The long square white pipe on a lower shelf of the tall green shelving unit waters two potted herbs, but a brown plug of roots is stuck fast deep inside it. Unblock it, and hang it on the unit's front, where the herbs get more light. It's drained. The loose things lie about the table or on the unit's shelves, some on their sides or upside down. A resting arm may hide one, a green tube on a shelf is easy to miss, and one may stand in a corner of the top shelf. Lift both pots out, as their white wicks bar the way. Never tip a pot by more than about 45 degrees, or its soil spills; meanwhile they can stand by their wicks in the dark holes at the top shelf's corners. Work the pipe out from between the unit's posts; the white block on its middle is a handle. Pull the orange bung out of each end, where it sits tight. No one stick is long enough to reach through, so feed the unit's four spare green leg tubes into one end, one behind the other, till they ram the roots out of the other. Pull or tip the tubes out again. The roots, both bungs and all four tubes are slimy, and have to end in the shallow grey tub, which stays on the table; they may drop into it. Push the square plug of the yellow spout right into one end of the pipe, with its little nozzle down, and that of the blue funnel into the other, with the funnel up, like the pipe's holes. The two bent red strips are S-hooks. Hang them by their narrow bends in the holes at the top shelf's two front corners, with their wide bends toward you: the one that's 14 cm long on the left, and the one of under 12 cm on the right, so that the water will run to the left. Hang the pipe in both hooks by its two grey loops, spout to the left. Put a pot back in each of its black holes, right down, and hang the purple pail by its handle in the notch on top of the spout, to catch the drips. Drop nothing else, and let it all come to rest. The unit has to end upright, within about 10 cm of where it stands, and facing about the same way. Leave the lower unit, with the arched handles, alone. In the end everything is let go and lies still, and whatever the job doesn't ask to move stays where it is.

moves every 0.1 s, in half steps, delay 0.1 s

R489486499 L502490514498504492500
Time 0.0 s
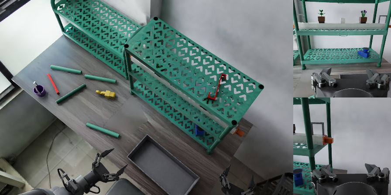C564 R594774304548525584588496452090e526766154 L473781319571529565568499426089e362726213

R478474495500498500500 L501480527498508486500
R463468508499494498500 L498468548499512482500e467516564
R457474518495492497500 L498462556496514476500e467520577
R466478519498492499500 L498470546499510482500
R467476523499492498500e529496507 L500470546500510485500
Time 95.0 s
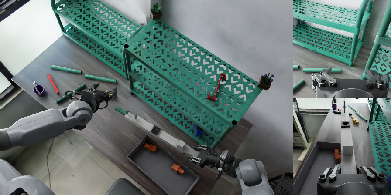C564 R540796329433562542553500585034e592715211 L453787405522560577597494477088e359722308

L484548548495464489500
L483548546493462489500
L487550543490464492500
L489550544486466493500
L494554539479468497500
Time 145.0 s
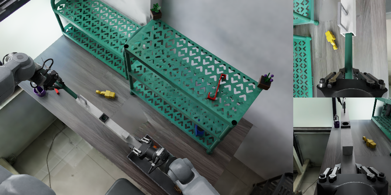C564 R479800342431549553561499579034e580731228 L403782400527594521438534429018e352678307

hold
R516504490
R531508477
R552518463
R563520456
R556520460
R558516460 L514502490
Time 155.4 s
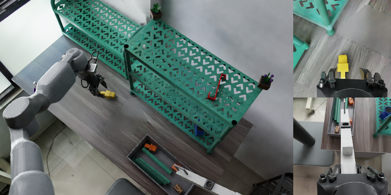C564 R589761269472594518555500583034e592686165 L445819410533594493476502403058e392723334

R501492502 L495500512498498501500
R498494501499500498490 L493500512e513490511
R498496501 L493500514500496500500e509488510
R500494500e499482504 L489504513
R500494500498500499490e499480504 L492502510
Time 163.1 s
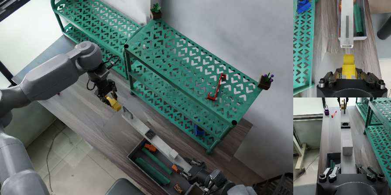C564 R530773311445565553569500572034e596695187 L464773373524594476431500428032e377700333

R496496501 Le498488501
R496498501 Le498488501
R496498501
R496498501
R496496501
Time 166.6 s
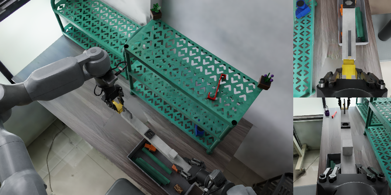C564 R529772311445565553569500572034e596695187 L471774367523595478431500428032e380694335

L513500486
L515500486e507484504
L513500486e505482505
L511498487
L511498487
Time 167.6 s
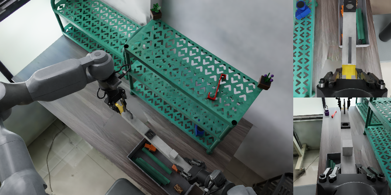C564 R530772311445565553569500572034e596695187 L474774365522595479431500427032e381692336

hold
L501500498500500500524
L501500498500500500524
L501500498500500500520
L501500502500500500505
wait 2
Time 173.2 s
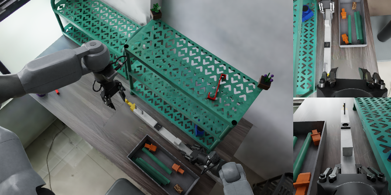C564 R541830341442563552567500575034e582728227 L471763367523595479431500427054e381677335

hold
R498500501500498500524
R500500500500500500524
R502500499500500500521
R503502497500500500507
R505502497
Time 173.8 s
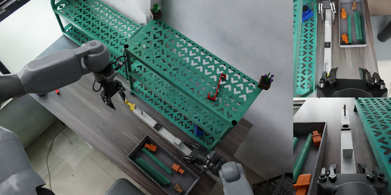C564 R540830341441562552566500575056e582728227 L471763367523595479431500427054e381677335

R505504497
R505506497
R505506497
R505506497
R505504497
R510498491
R515492486
R533464475498504499500
R547442467498508499500
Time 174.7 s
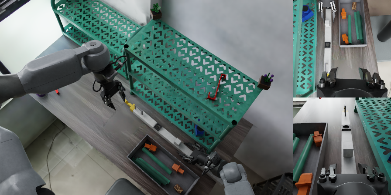C564 R541828339441562552566500575056e584726225 L471763367523595479431500427054e381677335

R542414485499520498480
R526400504499532498480
R500384515500534500486
R496384516500534500500e520476435
R498378507502530499500e515482438
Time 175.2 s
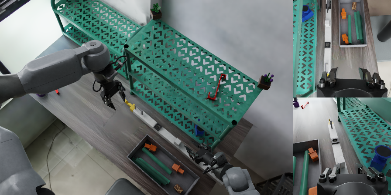C564 R547806340456564563582501557038e592715210 L471763367523595479431500427054e381677335

R501376498500528500500
R506378490499526498500
R507372494501524498500
R508376492500524500500
R509374494501524498500
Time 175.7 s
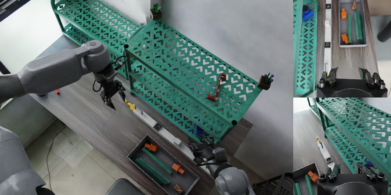C564 R547776339473565571594502534037e595709200 L471763367523595479431500427054e381677335

R509374494501524498500
R504374493501524498500
R507374494501524498500e507444511
R503372495501524498500e507430519
R508372498501524496500
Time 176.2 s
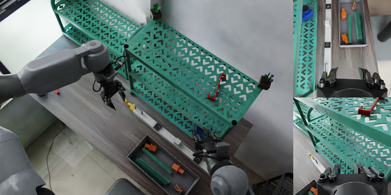C564 R550746337491566575600503509037e596700199 L471763367523595479431500427054e381677335

R502374501501522496500
R511392526501526496500
R519408547501530496500e485416574
R519440555501526496500e482420571
R520462551500518494500
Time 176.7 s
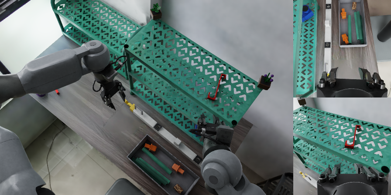C564 R554721342511567574598502483037e595684211 L471763367523595479431500427054e381677335

R517482541497514497500
R515486533498512499500
R511488526499510498500e484462527
R506492515499506498500e489462513
R507492513499506496500
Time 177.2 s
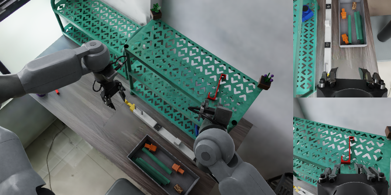C564 R558716351521567571596501471037e591675222 L471763367523595479431500427054e381677335

R509492512499506498500
R507494513499504498500
R509494512499506498500e490474509
R507496513500506500500e488470509
R507492513499504498500
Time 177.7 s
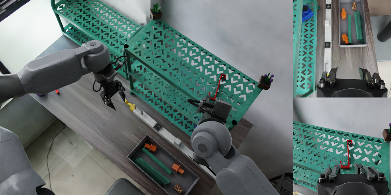C564 R559715354525567570594501466037e589671225 L471763367523595479431500427054e381677335

R508496506
R504498501
R504500499
R504500499
R504502499
R504502499
R504500499
R504500499
R504500499
R503500497
R503502497
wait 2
R508512508
R513522519
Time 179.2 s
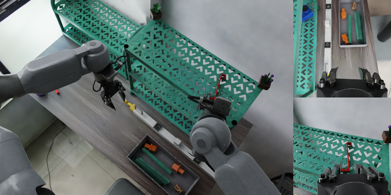C564 R560714356526567570594500465037e588669227 L471763367523595479431500427054e381677335

R515530525
R510530522
R509526518e491494515
R508522516498500499500e491488513
R510512514
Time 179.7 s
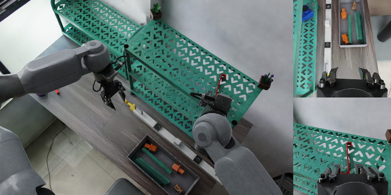C564 R563720361526567569594500465037e587670229 L471763367523595479431500427054e381677335

R504506509
R502508508
R504512509
R505514511e493488506
R505514511e493486506
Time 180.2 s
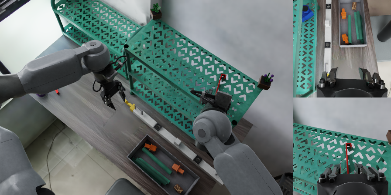C564 R564722364526567569594499465037e586669231 L471763367523595479431500427054e381677335

R503504505
R501502502500500500463
R500500500500500500463
R500500500500500500475
R500500500500500500494
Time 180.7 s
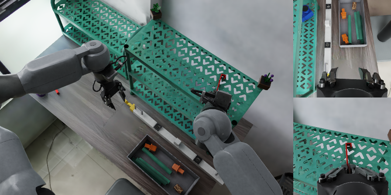C564 R564723365527567569594499465005e585668232 L471763367523595479431500427054e381677335

hold
hold
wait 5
R499490496 L509498494499494498481
R496478491 L517498487497488497481
R487468468507496502498 L531494477494478493488
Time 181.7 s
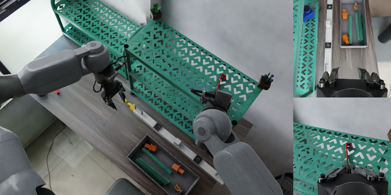C564 R564722364526568569594499465004e586668230 L472763366524595479434500425043e381677335

R480464449514492505498 L544492470493468489500
R479482437520490507498 L540494465493470489500
R478496433523488508498 L536494466494476491500
R480512431517490510498 L532494473496478493500
R482512432519490509498 L532494473496478493500
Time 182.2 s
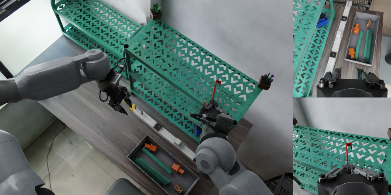C564 R558717354518559579596508473004e592670216 L482762360536591481453500412036e378679333

R478510431521488509498 L534496470494476491500
R481516428519490509498 L532496471494478493500
R482524430520490511498e508564398 L532496471494478493500
R480532431520488511498e501566394 L535494470494476491500
R483534436515490510498 L530496471494478493500
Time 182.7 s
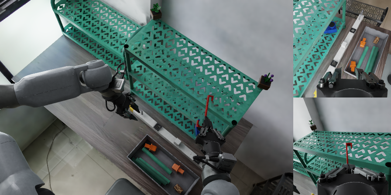C564 R549719337502541591597520489004e596683191 L492760353547587487476498403036e376681332

R487546443513492509498 L526496474497478495500
R486556448515492509498 L529496476497478495500
R484568446513492509498 L528496472494478493500
R493548465506498507498 L514500482497488497500
R494550469506498507498 L514500482498490499500
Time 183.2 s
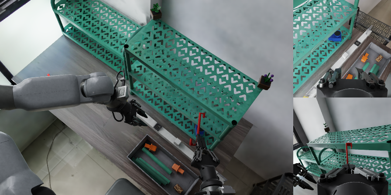C564 R544729325491526596596528501004e594693172 L500758347555583493496494400036e376674331

R484550465514492507498 L526496483497480495500e511478501
R483576453510492508498 L533496475496478493500e511478503
R498558468503496505498 L518500481497488497500
R494556469503496505498 L520498480497488497500
R488552464514494507498 L528496482496480493500
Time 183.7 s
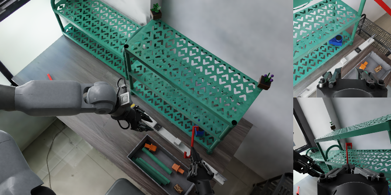C564 R540739317483515597594532511004e591697166 L506758343559581500512491401036e379671332

R484576455512492507498e492532486 L534496470494480493500e525470508
R494560469503496505498e493526489 L521498478497488497500e526460504
R495560474506494507498 L522498482499484496500
R488556472519490508498 L534498479494474491500
R489570474512490507498 L531500469494480493500
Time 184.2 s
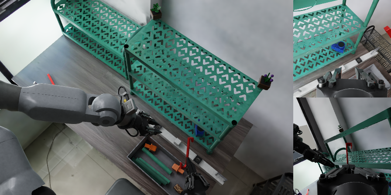C564 R537750309476500597591535522004e590704165 L514756339563577509530486406036e385666334

R496564501515486510498 L537498467494476493500
R507552527524484512498e492590550 L549494464493470489500
R516556545525484510498e475622546 L551496458493470489500
R521546548524488512498 L544498462492472492500
R517534539517492510498 L531498469494482493500
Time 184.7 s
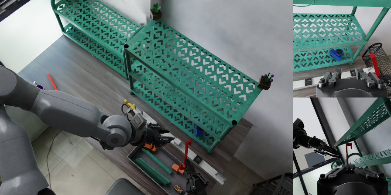C564 R538762313463478590583537543004e589721175 L525755331566572522553477419036e398664339

R509524533514492507498 L527498476497486495500
R510520530514492507498e464574528 L524498481497486495500
R512520528512494505498e460574521 L522496482497488495500e537514513
R510518522510496506498 L517500485497490497500e530516511
R507514519508496506498 L517500485497492497500
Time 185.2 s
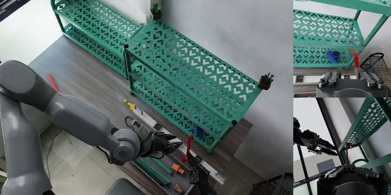C564 R540767320458464583577535554004e582739184 L531754327565570530563471428036e409664343

R506510515505498503498e471540508 L510500491498494499500
R503508512505498503498e469542500 L508498492498494499500
R507508511505498505498 L511498493498494499500
R506510513505498503498 L512500491499494498500
R506508513507498502498 L513498493499494496500
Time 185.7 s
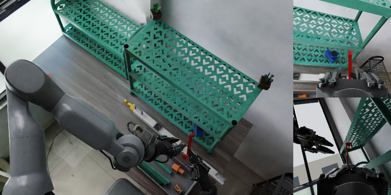C564 R541769323457458580574534558004e576747187 L534754325565569533567469433036e415665344

R504506509e475528507 L507500494
R502504506e482520494
hold
hold
hold
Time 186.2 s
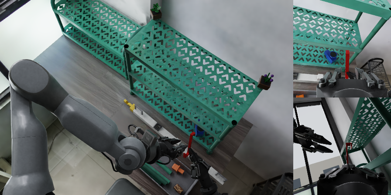C564 R542769324456456578573533560004e572751189 L535754324565568533568468434036e418665344

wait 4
L510510506502498499500
L520520511
L521528515502498501500
L519526516
L516524512502498499500
L513518511
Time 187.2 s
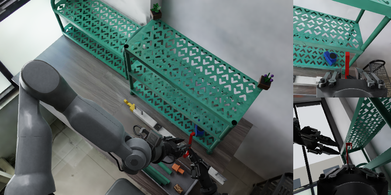C564 R542769324456456578573533560004e572752189 L539758326565567535568468434036e423667345

L508518506
L505510505
L505510505
L508510506502500499500
L508512508
